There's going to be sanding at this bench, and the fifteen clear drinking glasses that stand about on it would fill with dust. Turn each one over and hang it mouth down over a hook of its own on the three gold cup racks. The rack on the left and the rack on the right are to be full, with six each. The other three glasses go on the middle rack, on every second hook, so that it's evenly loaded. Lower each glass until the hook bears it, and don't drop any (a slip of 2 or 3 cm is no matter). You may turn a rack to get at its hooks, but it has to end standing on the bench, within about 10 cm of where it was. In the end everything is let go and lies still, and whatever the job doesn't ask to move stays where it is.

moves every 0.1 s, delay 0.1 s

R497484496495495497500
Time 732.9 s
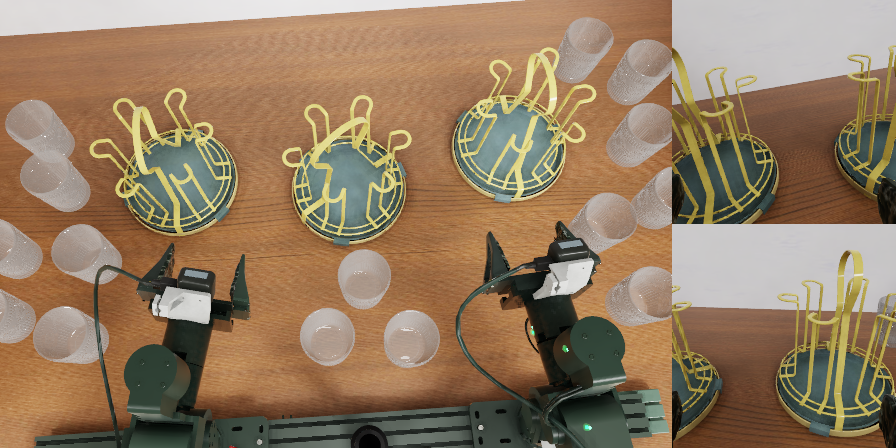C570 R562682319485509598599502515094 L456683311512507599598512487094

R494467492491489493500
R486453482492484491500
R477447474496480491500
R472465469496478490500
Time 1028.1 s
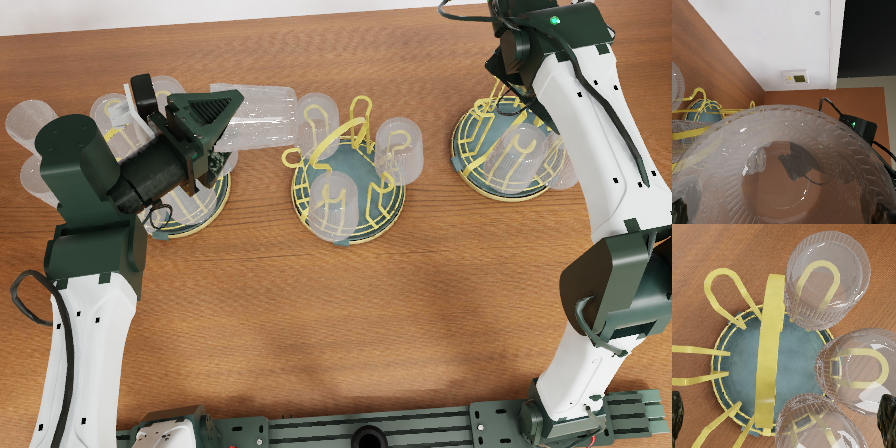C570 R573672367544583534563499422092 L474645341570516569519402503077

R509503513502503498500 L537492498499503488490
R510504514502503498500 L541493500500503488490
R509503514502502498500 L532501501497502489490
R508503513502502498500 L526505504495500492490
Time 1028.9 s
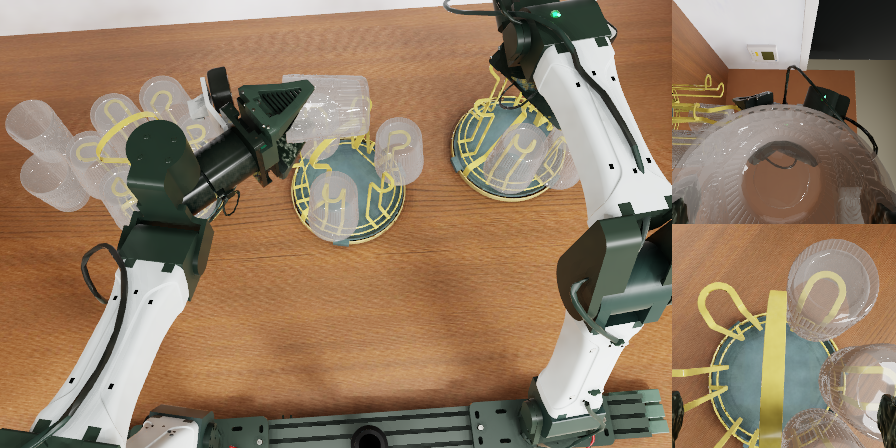C570 R575675370545583533561499421092 L494645344576504565504400502077

R505504509 L512493501501499497490
R505505508 L511492500501500497490
R505506508 L511490500502500497490
R505507507 L511488500503500497490
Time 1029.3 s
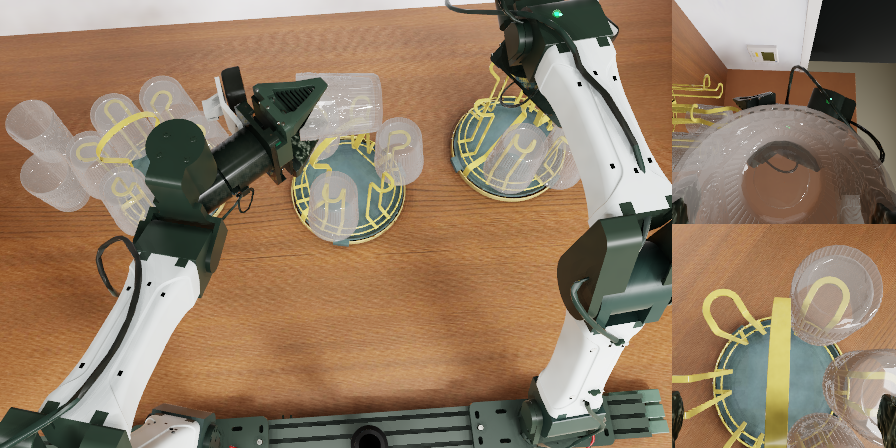C570 R576674370545582534561500420092 L498646345576504565503400503077

R505508507 L511486500503500497490
R505508506 L509485499503501497490
R504508506 L506484498503501497490
R504508505 L504481497504500497490
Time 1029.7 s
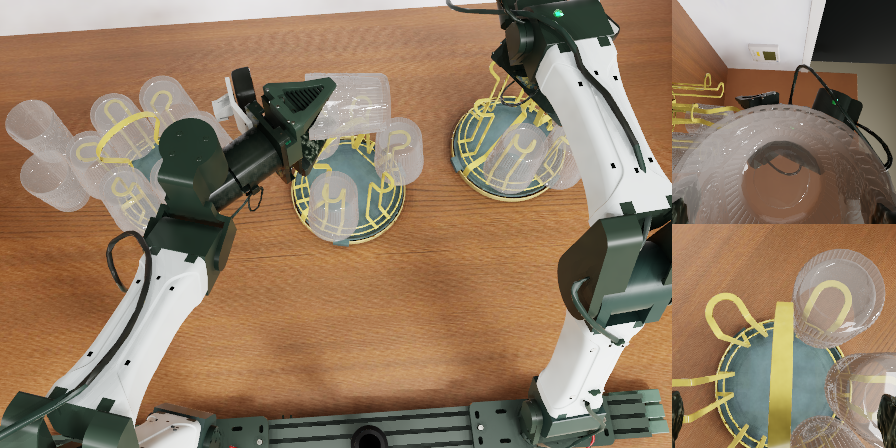C570 R576674371545582535561501420092 L500648347576504565502400504077

R504508505 L504480496504500498490
R504506504 L504480496504501498490
R503503502 L504480496504501498490
R502501501 L503483496504501498490
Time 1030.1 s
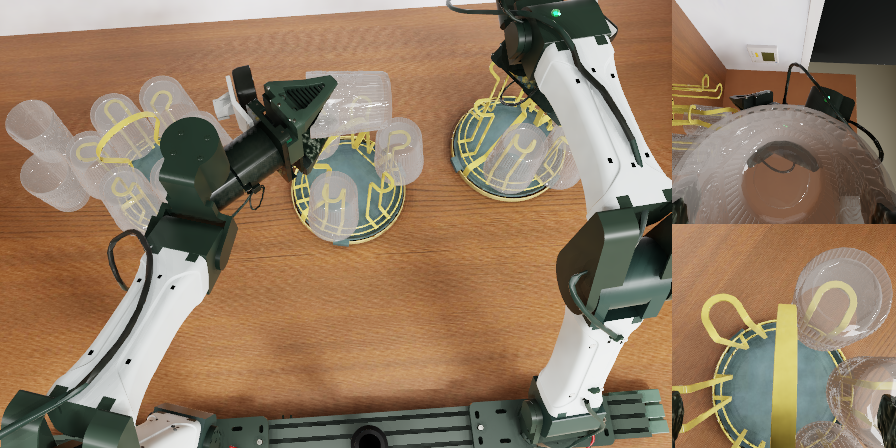C570 R577676372545582534560499420092 L500647347576503565502400503077

L502488495503501498490
L500491496
L500492496
L500494497
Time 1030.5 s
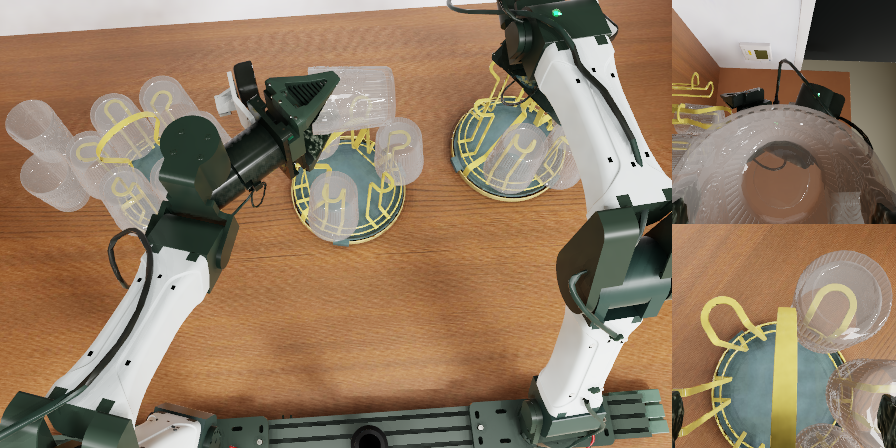C570 R577676372546582534560499420092 L501644346576501565500400501077

L500496498
L500498499
hold
hold
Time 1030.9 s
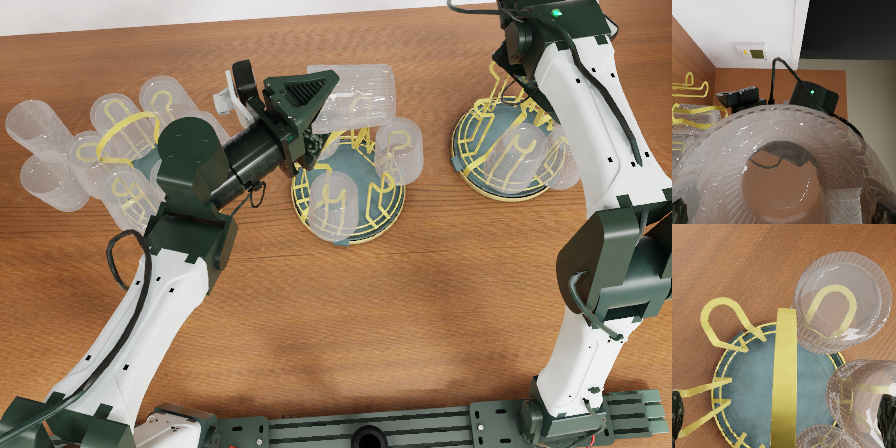C570 R577676372546582534560499420092 L501643346576500565500400500077

R500500500500500500460
R500500500500500500460
R500500500500500500460
R500500500500500500460
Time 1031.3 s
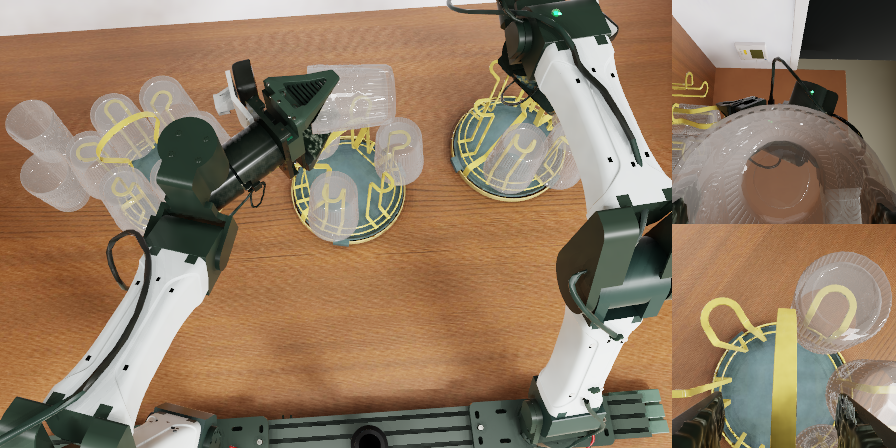C570 R577676372546582534560499420047 L501643346576500565500400500077

R500500500500500500460
R500500500500500500478
hold
hold
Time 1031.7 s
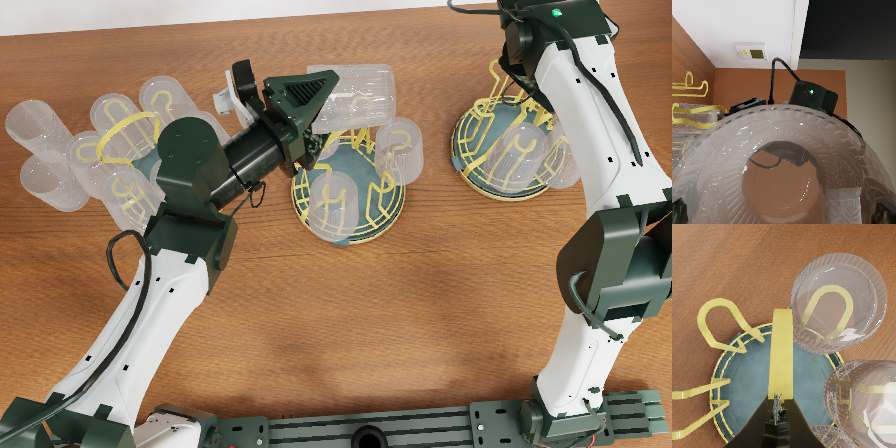C570 R577676372546582534560499420004 L501643346576500565500400500077

hold
R499500501500492500496
R499500502500484500496
R498500501499478500496
R497500497497474500496
R496500496496472500496
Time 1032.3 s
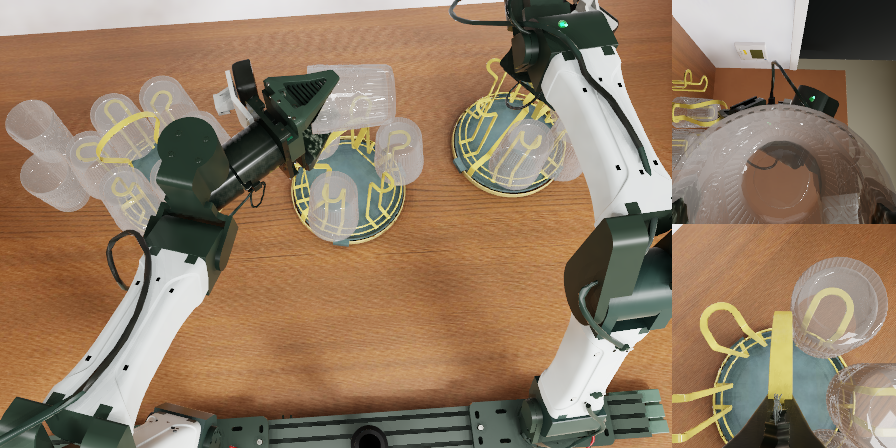C570 R578676375543580542569501428004 L501643346576500565500400500077

R494500495495470500496
R492500495495469500496
R490500495495468500496
R488500494495467500496
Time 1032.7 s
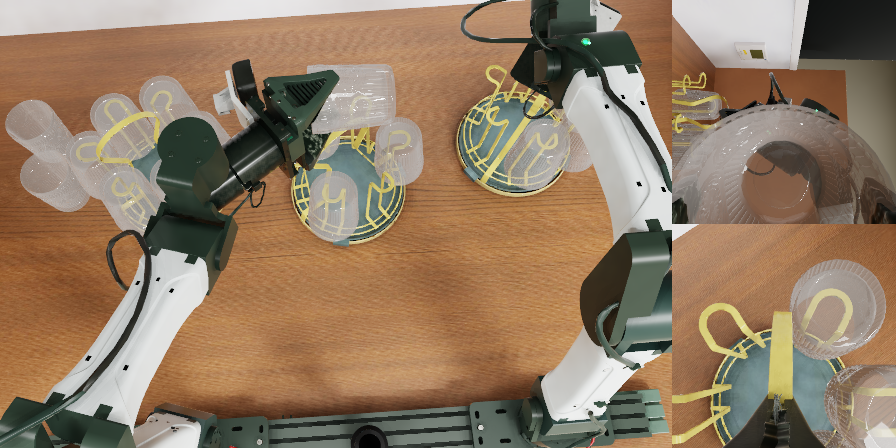C570 R579676375533580551584500445004 L501643346576500565500400500077

R487500494496466500496
R485500494496465500496
R483500494496465500496
R481500495497464501496
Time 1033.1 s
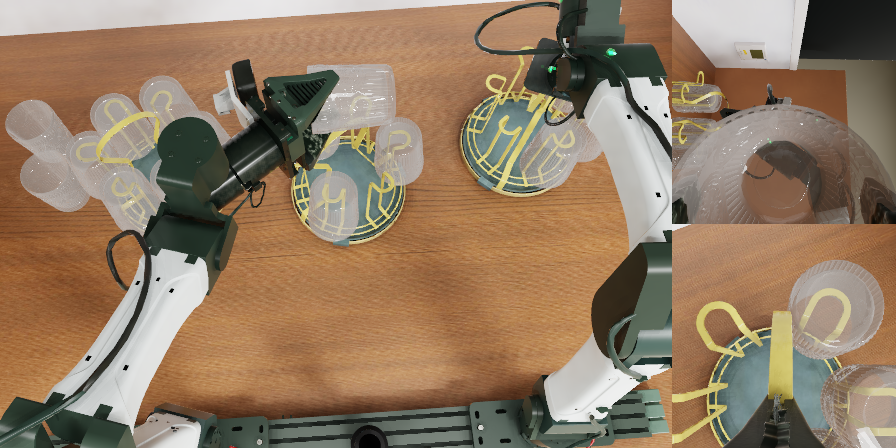C570 R580676376520580556595497470004 L501643346576500565500400500077

R480500494497464502496
R478500493498463502496
R476500493498463502496
R476500493498463502496
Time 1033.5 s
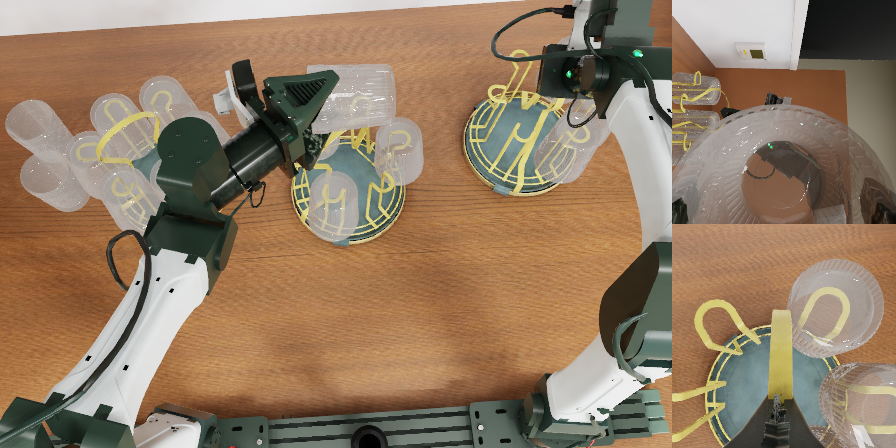C570 R581676376507581558600497493004 L501643346576500565500400500077

R477499493498463502496
R477498495499463502496
R478498497500464502496
R478498499500464502496
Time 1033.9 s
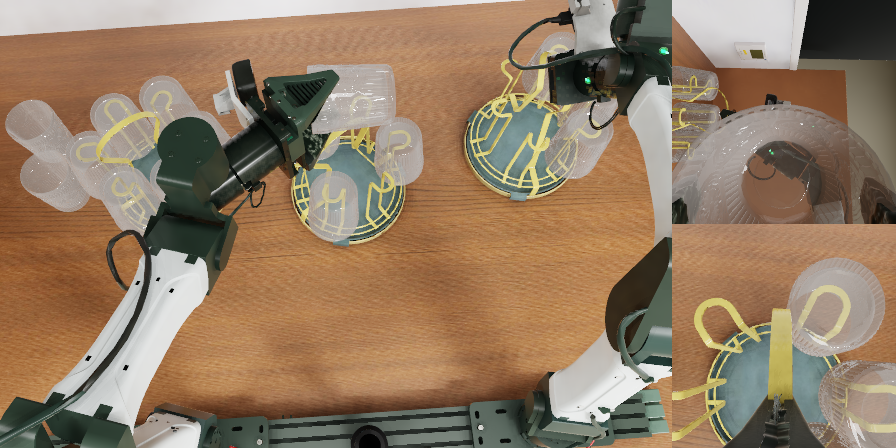C570 R580676375491582557598497520004 L501643346576500565500400500077

R478498498500464502496
R479498498501464502496
R479498498501465502496
R479498498502465502496
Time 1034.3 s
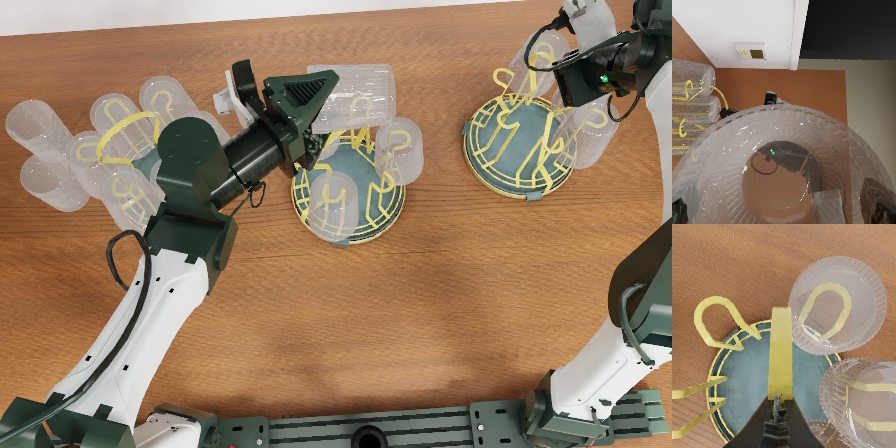C570 R579676375476583550588497547004 L501643346576500565500400500077

R480498498502466502496
R482498498502474502496
R484498498503482503496
R486499499502488503496
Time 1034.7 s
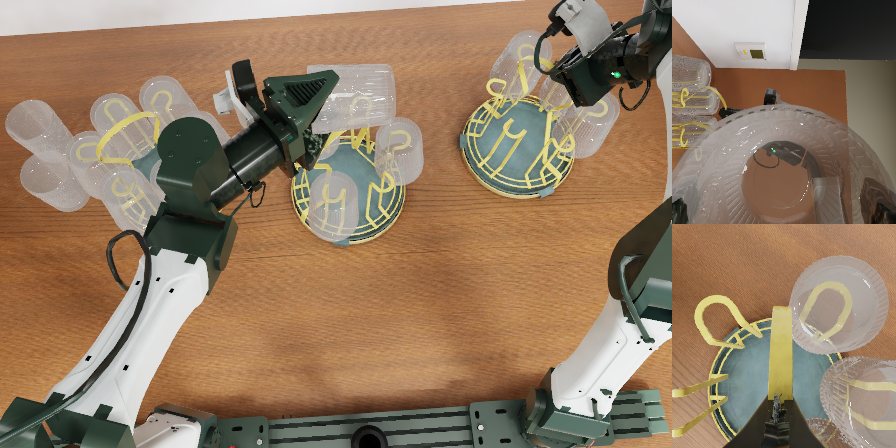C570 R577676374464583542573498568004 L501643346576500565500400500077

R488499498501492503496
R488499499501493503496
R489499499501494503496
R489499500501494503496
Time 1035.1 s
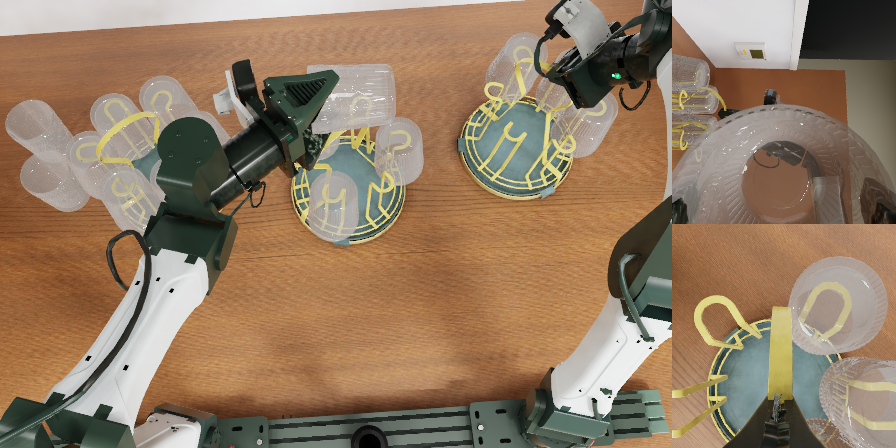C570 R576676374462583541571497570004 L501643346576500565500400500077

R491499500500496503496
R491499500500497503496
R492499500500498503496
R493499500500499503496
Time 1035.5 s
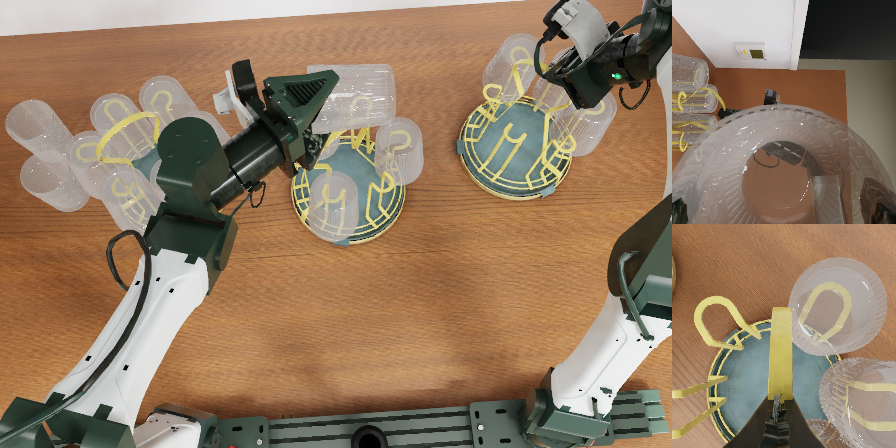C570 R576676374461583540569497572004 L501643346576500565500400500077

R493499500
R493499500500499502540
R493499500500499502540
R497499500500500501540
R506496499500503499540
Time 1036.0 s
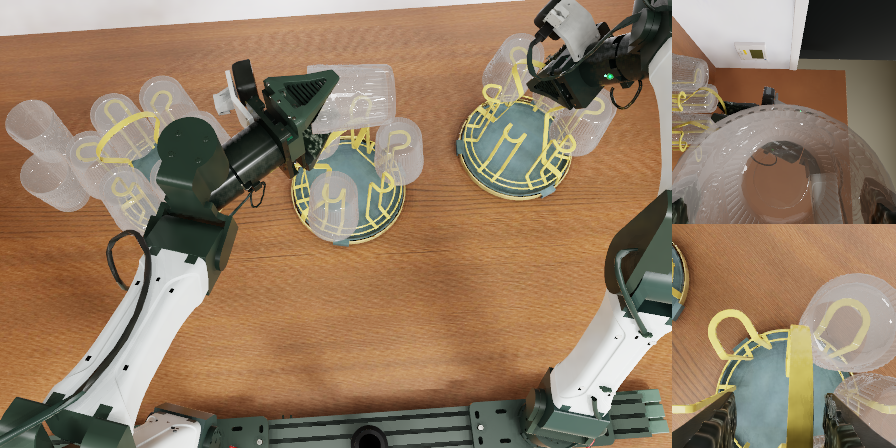C570 R572677374456581539566500575047 L501643346576500565500400500077

R509497499500503498540
R508497499500503498522
R506497499500503498506
R506497499500502498500
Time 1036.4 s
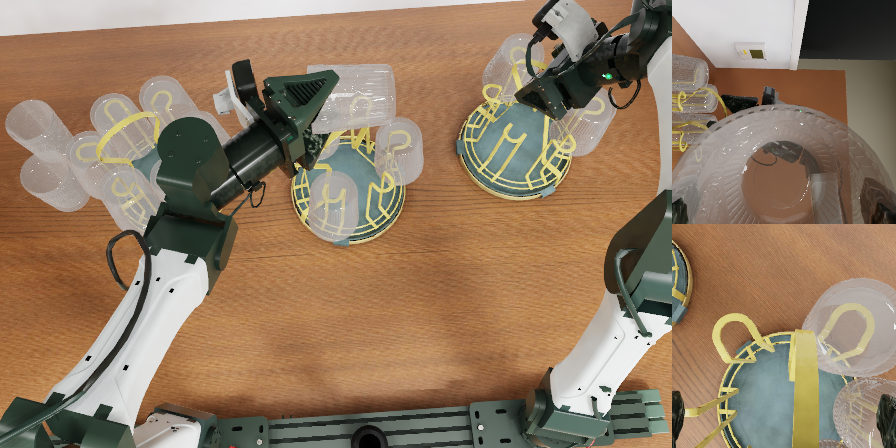C570 R572677374456581538566500575092 L501643346576500565500400500077

R505497499
R504496500
R507475499500504501500
R509455498498507502500
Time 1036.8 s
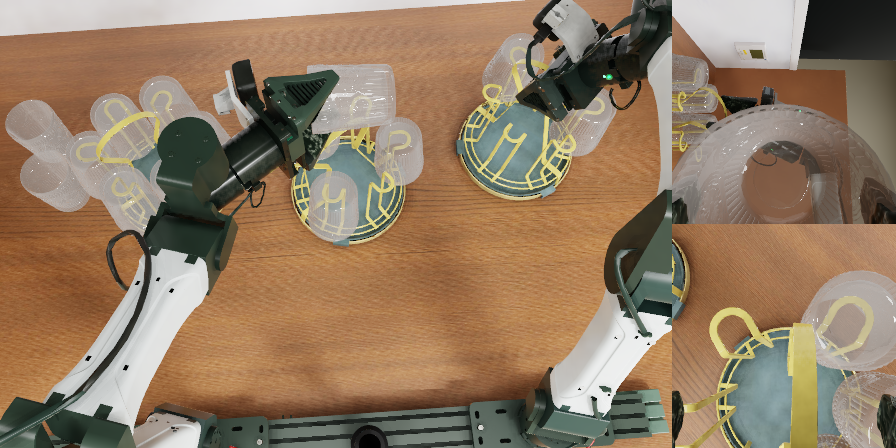C570 R572677373457583537567501574092 L501643346576500565500400500077

R503446500498508509500
R494456499496508515500
R483474494492508521500
R476481491491508523500
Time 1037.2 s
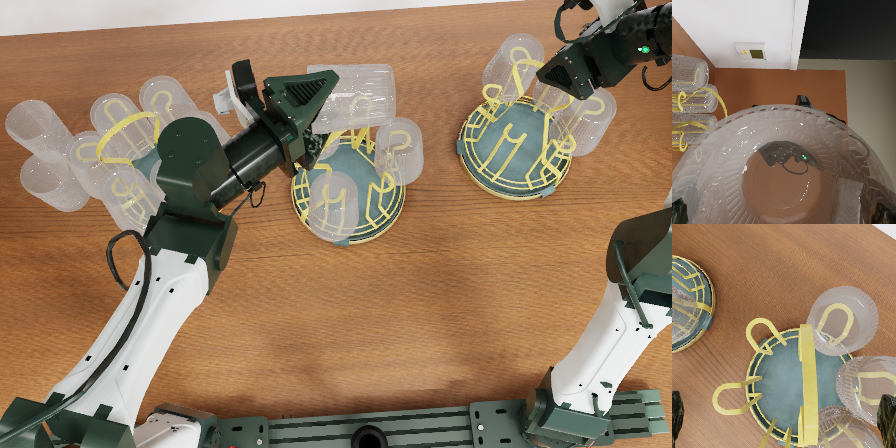C570 R573659369455581538573509568092 L501643346576500565500400500077

R472483487490508525500
R470482484491508526500
R468481479490508527500
R468477477492508526500
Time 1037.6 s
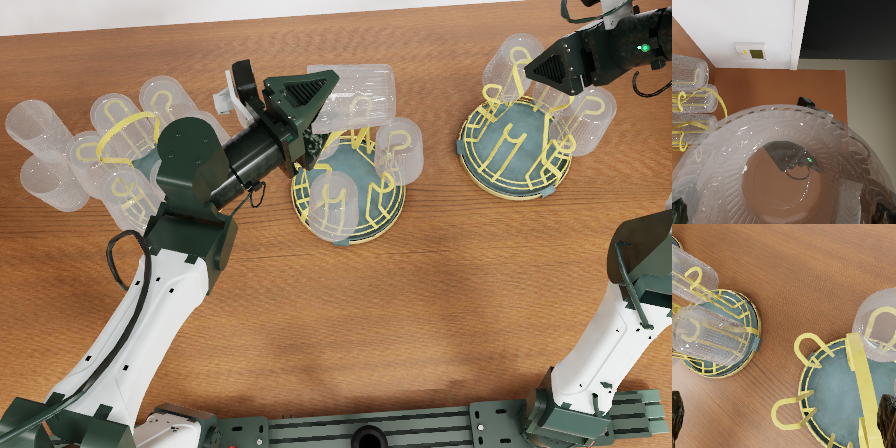C570 R567656366442574534575532558092 L501643346576500565500400500077

R467475477493507526500
R466477476492507527500
R466480477490507527500
R467482476489507527500
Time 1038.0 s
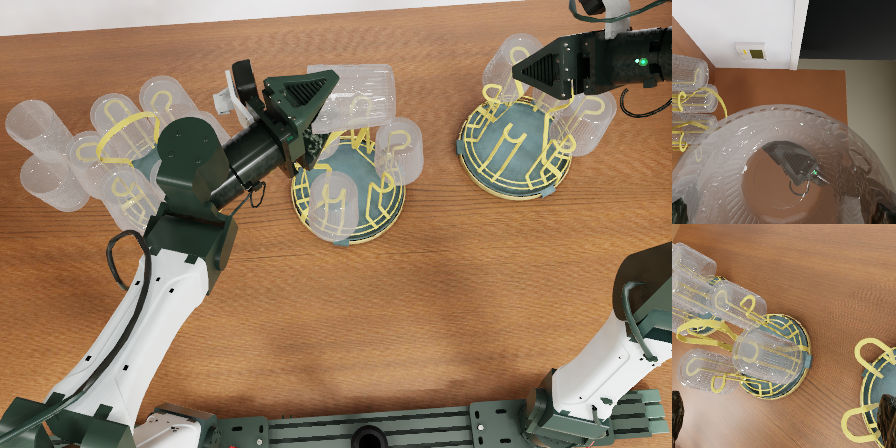C570 R560651359430562536571552548092 L501643346576500565500400500077

R465483476489506527500
R464483474488506528500
R464483473487506528500
R464484472485505528500
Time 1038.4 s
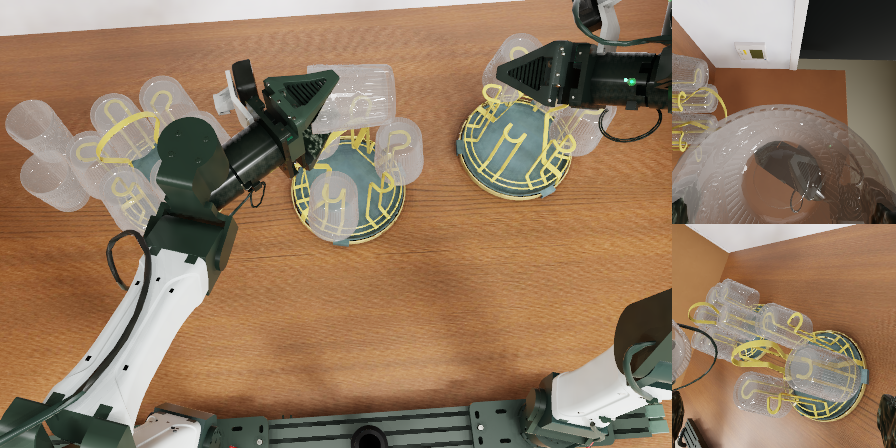C570 R552647355421547540561570538092 L501643346576500565500400500077

R464486471483505529500
R464489470481505529500
R463492469478504529500
R463494470475504529500
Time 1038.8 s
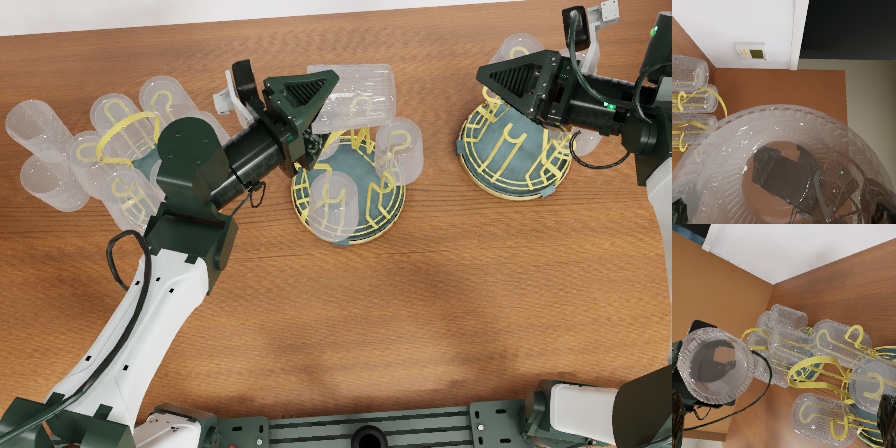C570 R543641349415527545544583533092 L501643346576500565500400500077

R462497474474504528500
R461500478473505528500
R460505490473507526500
R461508501473509524500
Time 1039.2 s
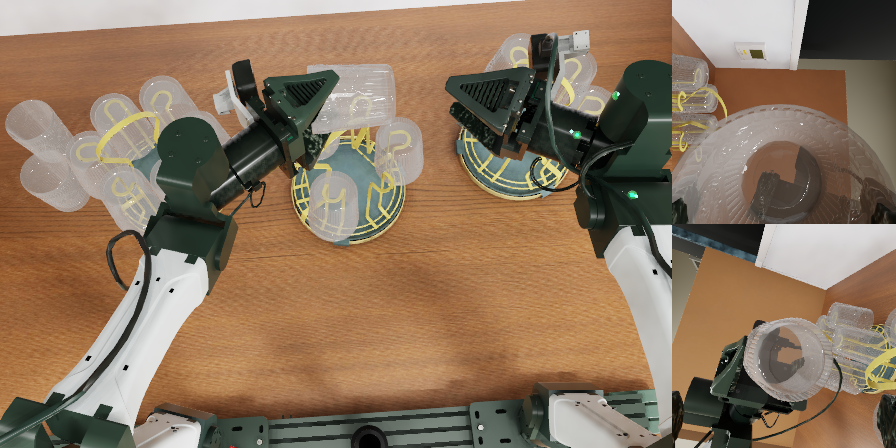C570 R529636341411508544520595524092 L501643346576500565500400500077

R473511507477509518500
R480513513483508512500
R483514517488507507500
R482516517492505504500
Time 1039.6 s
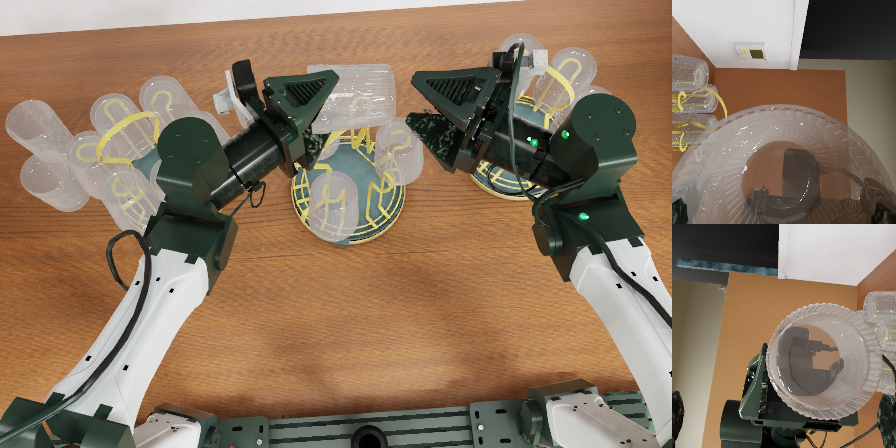C570 R520636341412500547504600507092 L501643346576500565500400500077

R484516515494504502500
R486511512497503501500
R488508510
R489506509
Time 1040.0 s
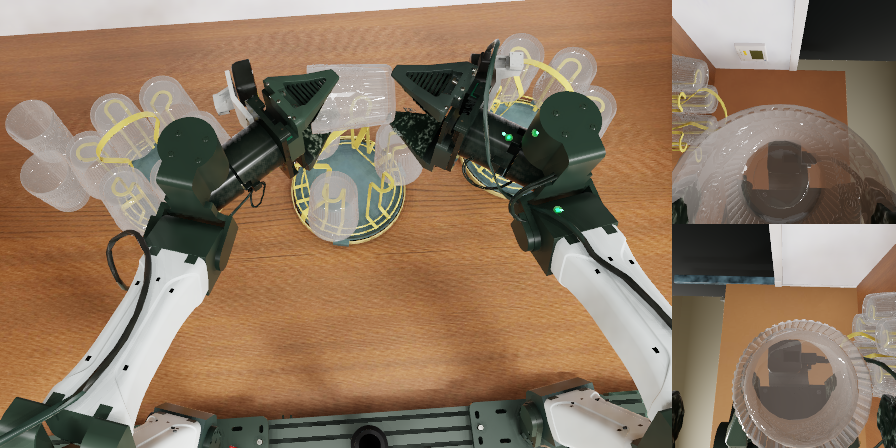C570 R515640344413501550502600500092 L501643346576500565500400500077

R489503508
R488501507501501501500
R488499507
R491498507
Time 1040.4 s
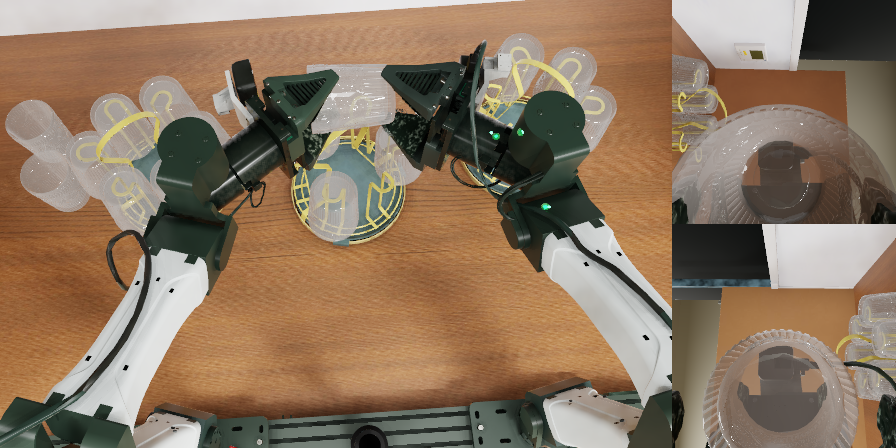C570 R513642346414502550502600499092 L501643346576500565500400500077

R493497505
R495494504
R495493503
R495493503
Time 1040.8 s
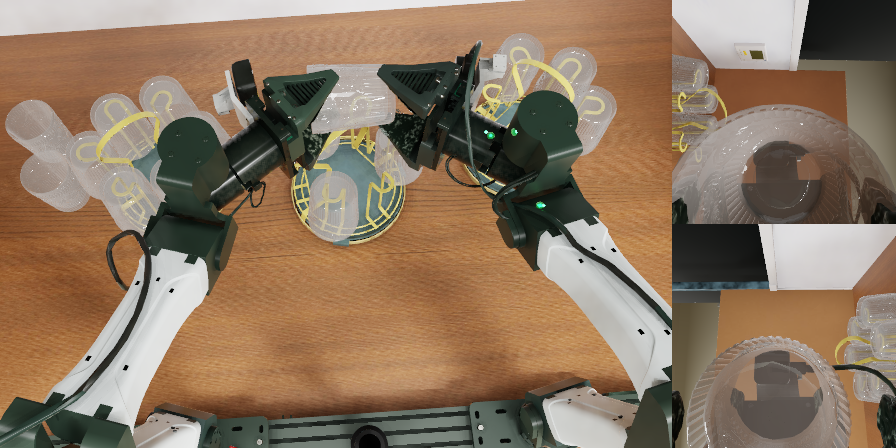C570 R512643347414502551501600498092 L501643346576500565500400500077

R495494503
R496496502
R498499502
hold
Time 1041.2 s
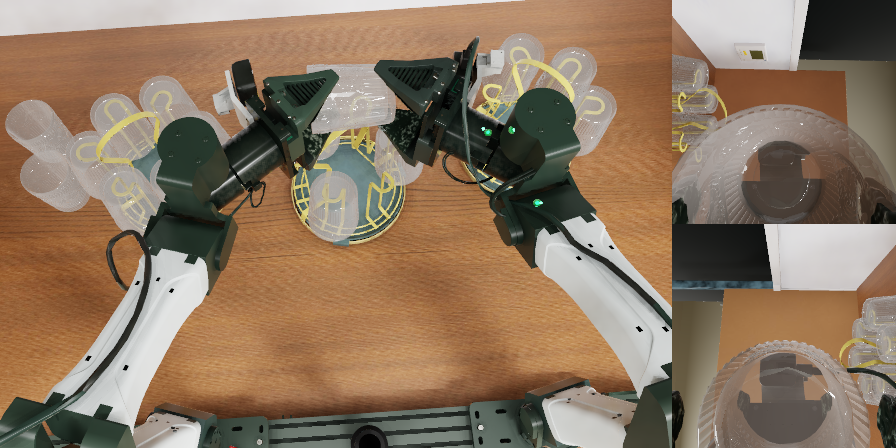C570 R511641347414501551501600499092 L501643346576500565500400500077

hold
hold
hold
R499500500501500500460
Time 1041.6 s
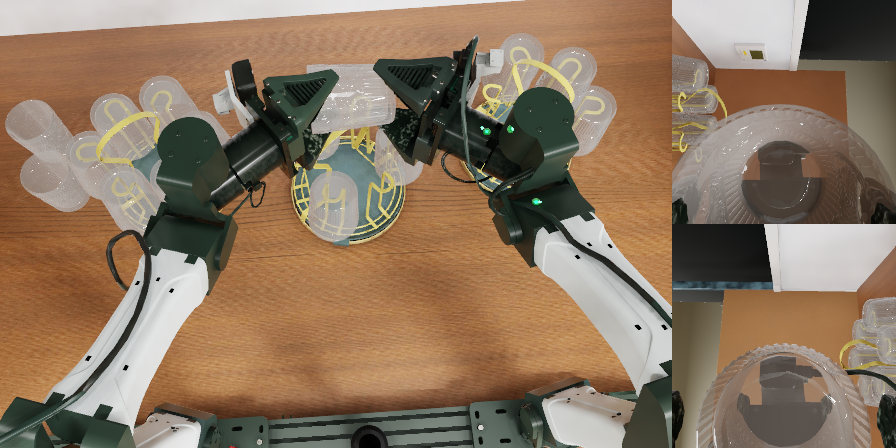C570 R511641347414501551501600500092 L501643346576500565500400500077

R500500500500500500460
R500501500500500500460
R500500499500500500460 L500502500
R500500499500500500460 L500502500
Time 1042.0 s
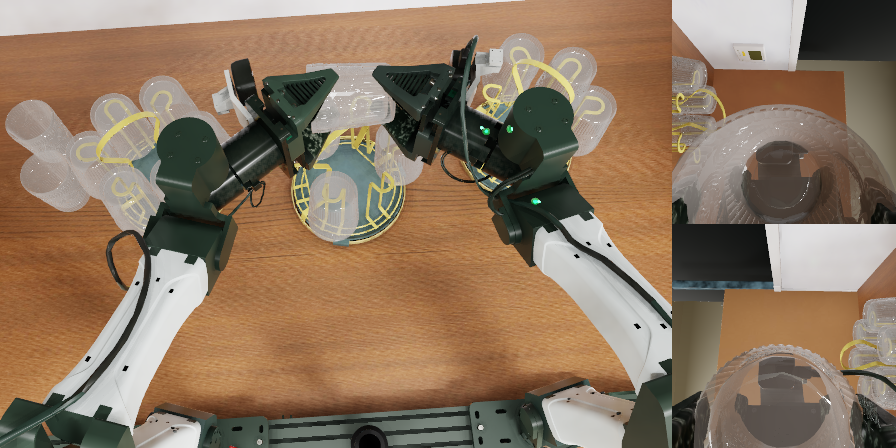C570 R511641348414501551501600500067 L501642346576499565499400499077

R500500499500500500460 L500502500
L500502500
L500502500
L500502500
L500502500
L500502500
hold
hold
hold
hold
hold
L501502499
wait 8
L500501500499500500517
L500502500499500500517
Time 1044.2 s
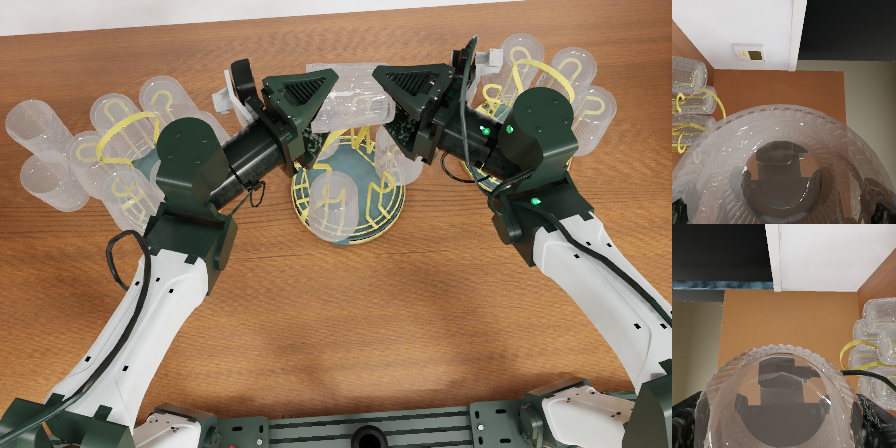C570 R511641348414501551501600500067 L501642346576499565499400499078

L500501500499500500515
hold
hold
hold
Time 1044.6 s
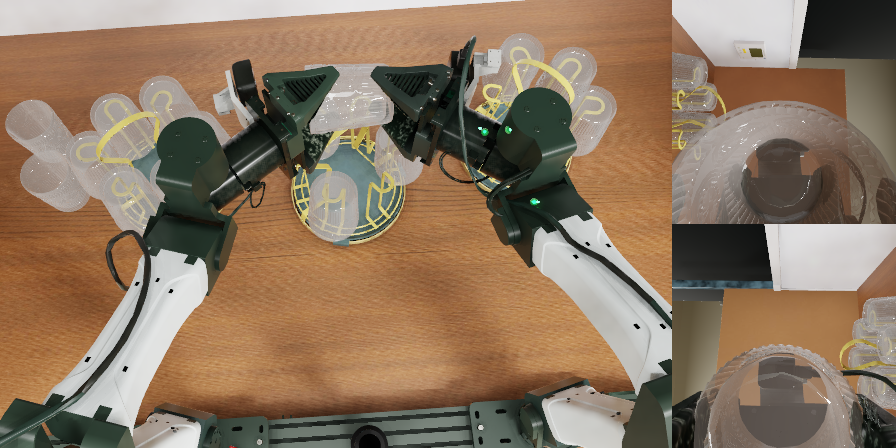C570 R510641347414501551501600500067 L501643346576500565499400500093

R514499500 L486499498
R526499499 L474498495501499501500
R531497500500500494490 L464492492503500504500
R530493501500500489490 L461488491505502507500
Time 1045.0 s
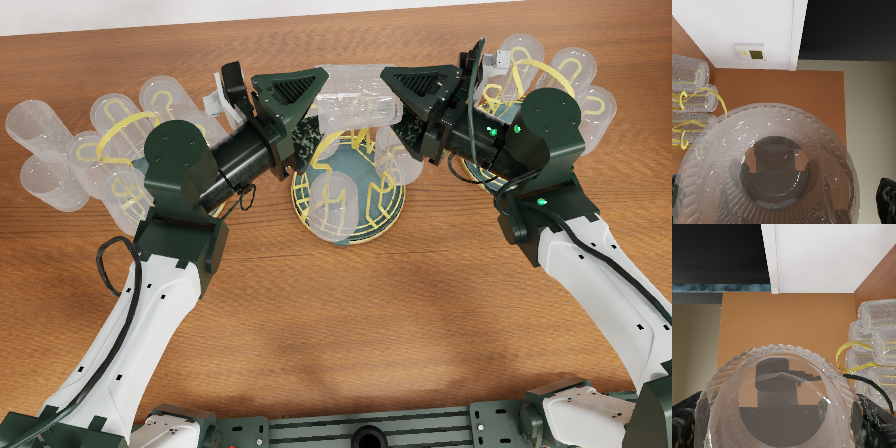C570 R515643348415503552502600497067 L496642345576500565500400501093

R522486502504499488490 L468485491507503509500
R516470504511498488490 L469489492510505511500
R514465505513498488490 L467493494512506512500
R515466507512499487490 L462499494513506514500
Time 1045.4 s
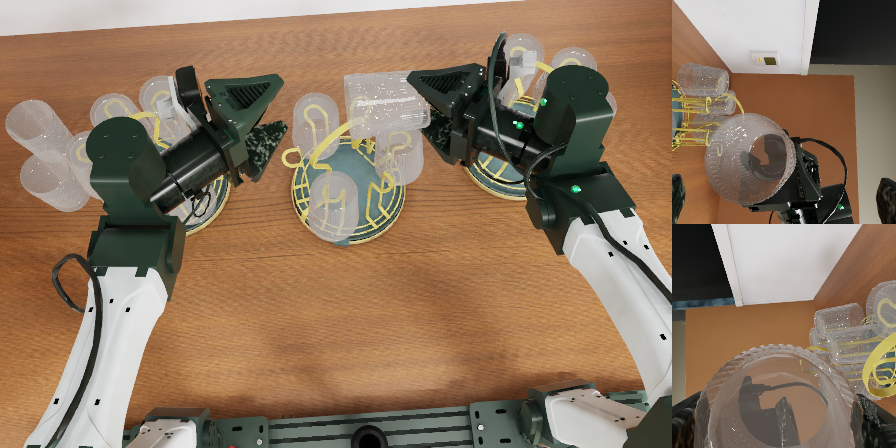C570 R522648350418521553516598487067 L484642342575506566507400502093

R515469509511499486490 L462502494514507515500
R515472511510500486490 L463503494515508516500
R515477515510501485490 L464505496516508517500
R511485515508501489490 L477503499514508513500
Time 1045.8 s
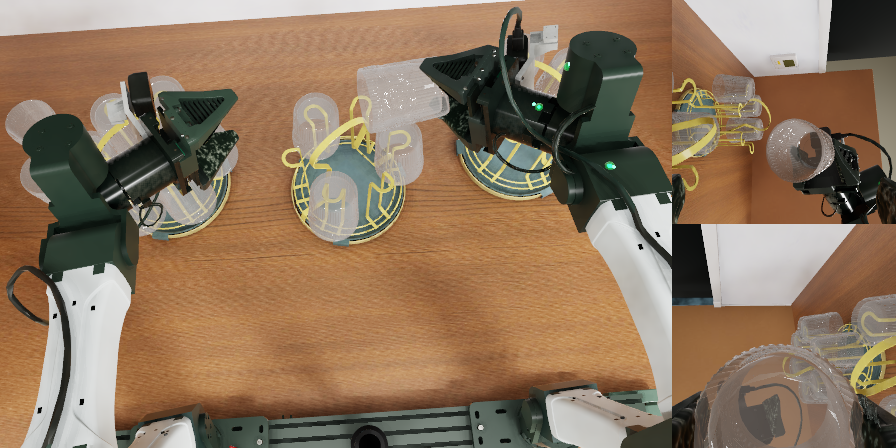C570 R527642350422531554531595489067 L470646340576513564519402498093

R512488516507501489490 L475506501515507514500
R513488516504502488490 L470509501515507515500
R515486518505502487490 L462511502516506517500
R515484519506502485490 L460511503520507520500
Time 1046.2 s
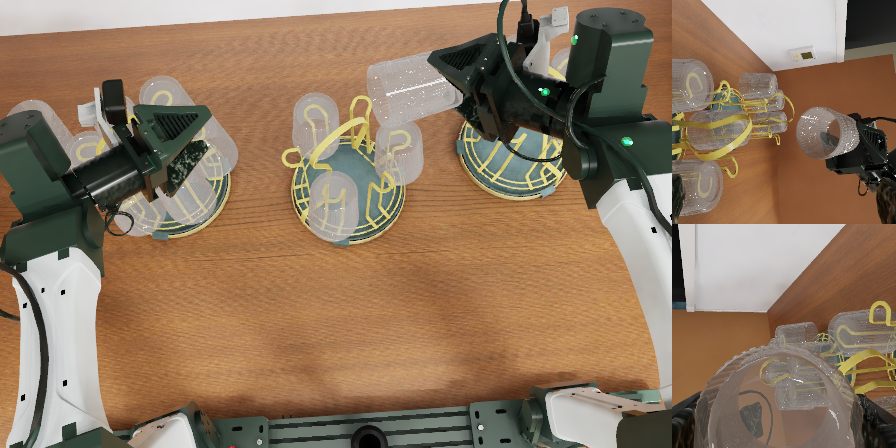C570 R530642353427541555543590489067 L460651338577519561528404495093

R516486519505503484490 L459510504523508522500
R515487519505502485490 L461509506526508522500
R516488520505503485490 L460511507527508523500
R516490520505503484490 L459513506525508524500
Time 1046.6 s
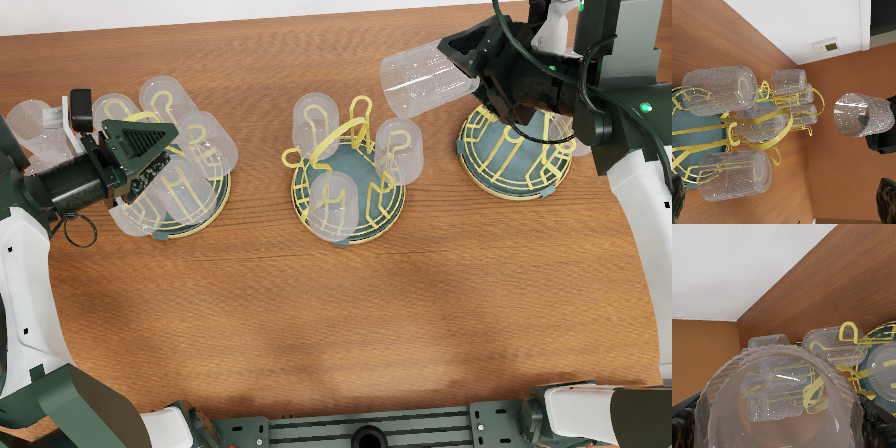C570 R535640356438554557558580487067 L447656336576527559542410487093

R515491519504503485490 L461513506523507523500
R515491519504503485490 L459517507523507524500
R515492519503503484490 L457520505520507524500
R513493518503502486490 L458521505517506522500
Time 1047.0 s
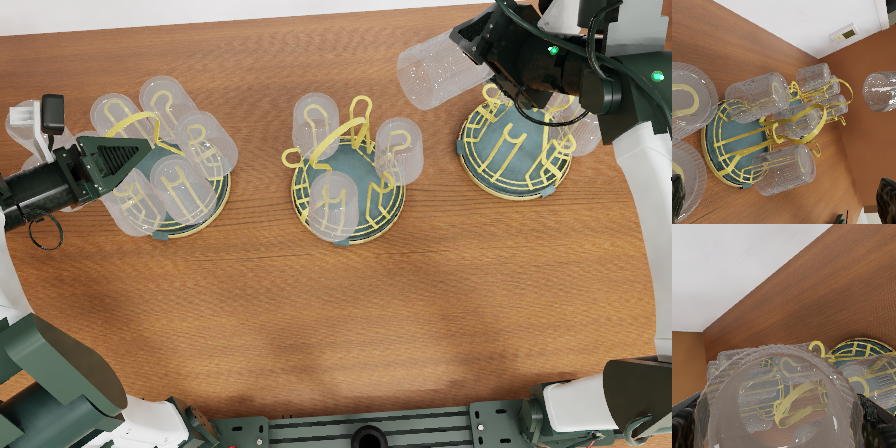C570 R539640359448563558569571485067 L437660336575531559554420474093

R514494519503503485490 L457523504516506522500
R514496518502503484490 L457524503514506522500
R512496517502503485490 L459524502513505520500
R511498518502502485490 L459526501511505519500
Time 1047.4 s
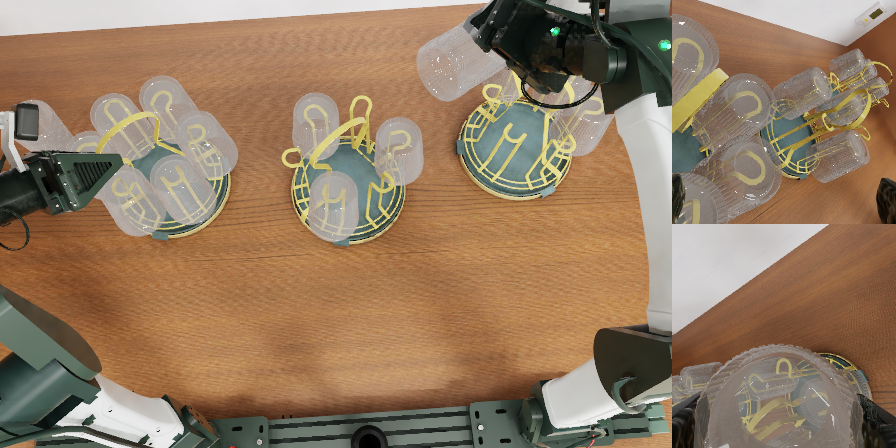C570 R545639363463572560581556482067 L423666336570538561568438461093

R511500517502502484490 L458526501510505518500
R511501517501503485490 L459525501509505517500
R511505516501503485490 L458527500509505517500
R512506516501504484490 L457527500509505517500
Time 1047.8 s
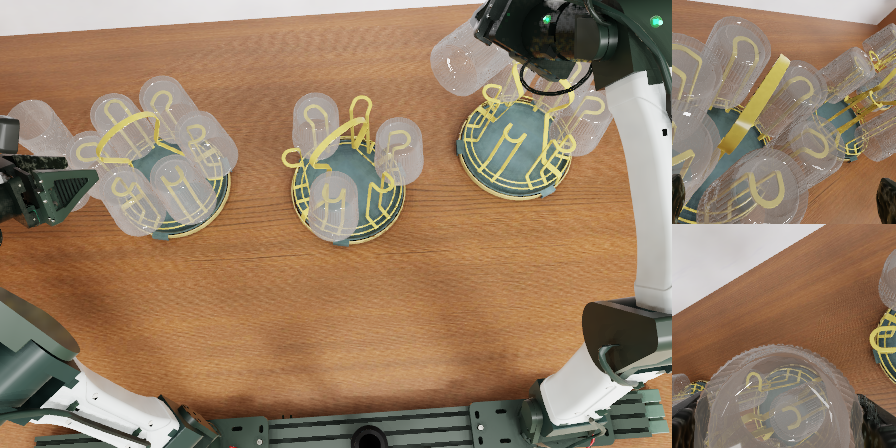C570 R548641367476577560588543480067 L411672336565544562575453454093

R512508515501504484490 L457528500509505517500
R511510514501504484490 L457529500508505516500
R510511512501504484490 L456530500508505516500
R510513512500504484490 L454531500508505516500
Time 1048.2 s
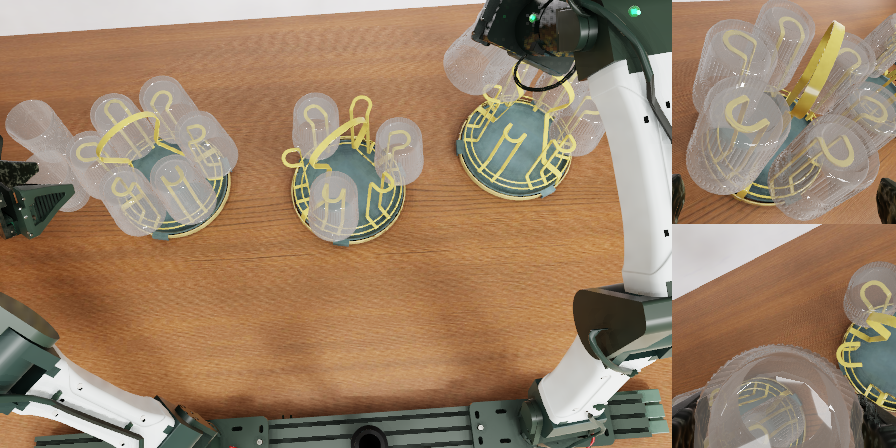C570 R551644369489579560593530477067 L401678336560549563580467449093

R507511510500504488490 L467524500505504511500
R507517510499504488490 L468525500505503511500
R506520510498504487490 L465526501506503512500
R506524509498504486490 L460529501506503512500
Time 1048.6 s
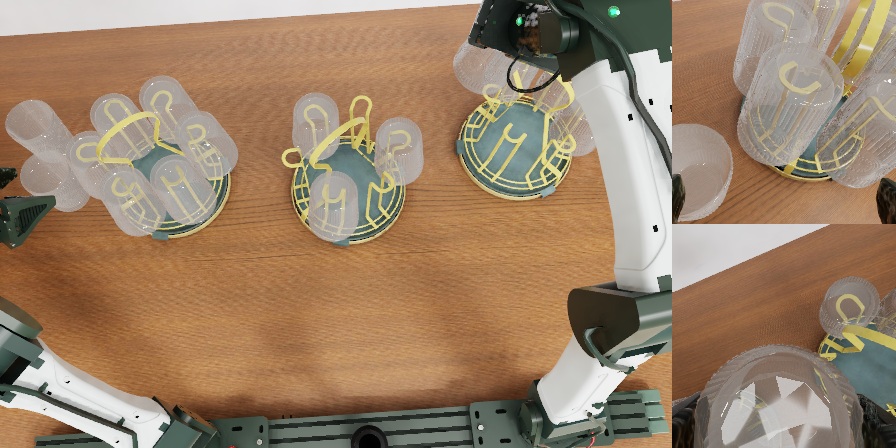C570 R552646370500580561595518475067 L391683335556552564581480445093

R505521508498504488490 L467527500504502508500
R505523507498504489490 L473526502504503507500
R505521506498504491490 L477523504504502507500
R504521505498503492490 L478523505504502506500
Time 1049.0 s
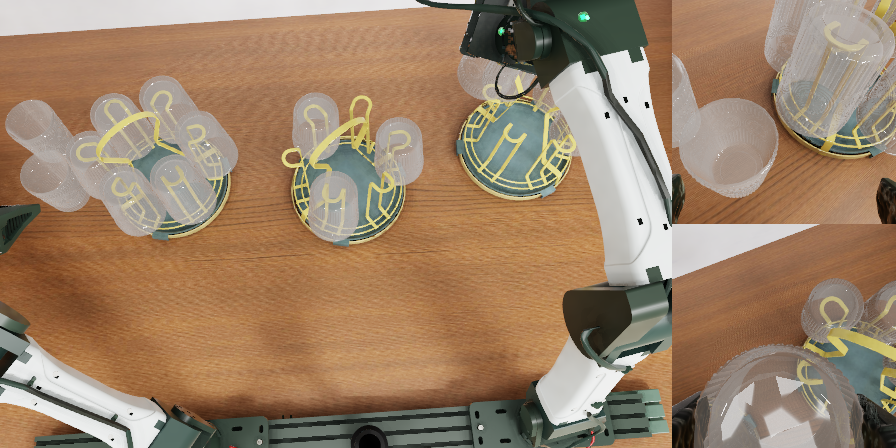C570 R553651371510580560596508473067 L382689335553554565581490443093

R504517505499503493490 L480522503502501505500
R503514505499502494490 L482520502502501504500
R503512504499502494490 L484519502501501503500
R503510504500502495490 L485518502502501503500
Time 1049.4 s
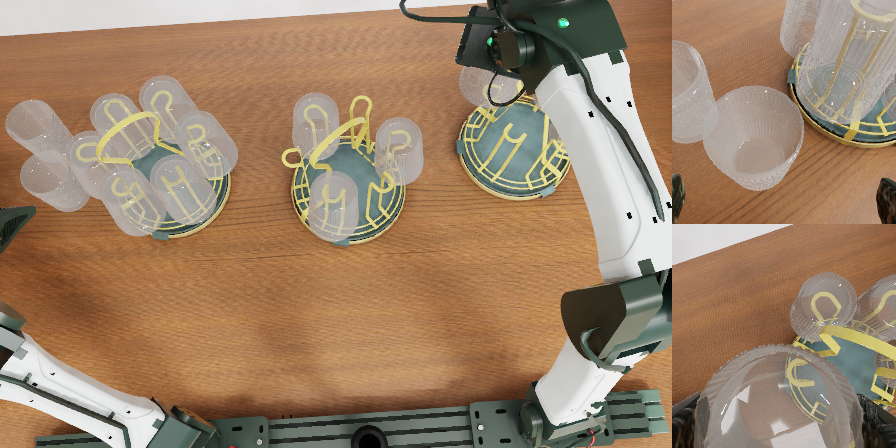C570 R554656371516580558596502472067 L378692337551555566581495441093

R502511504500502495490 L485518502
R502511503500502496490 L485518501501500502500
R502509503500502496490 L486517501
R503506502500502497490 L488515500
